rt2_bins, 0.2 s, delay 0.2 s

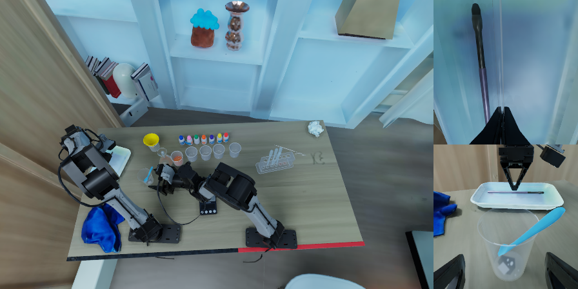R 209 257 60, 12 97 -20, 99 -12 -1, 71. L 268 493 35, -1 0 -100, -24 -97 1, 3. Camera -105 -13 987, 47 1 -88, 4 -100 1

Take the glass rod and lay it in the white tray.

0 128 128 128 128 128 128 69 128 128 128 127 129 128 217
